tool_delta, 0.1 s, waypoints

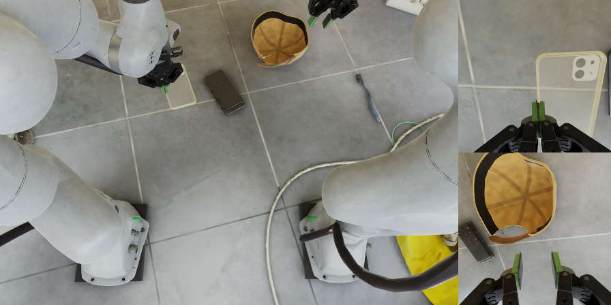R 287 715 676, -22 98 1, 97 22 8, 42. L -164 819 509, 0 100 0, 94 0 33, 2. Camera 920, 3 94 35, 100 -4 0

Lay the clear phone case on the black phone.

R545515526482497499501 L490552486500500491498
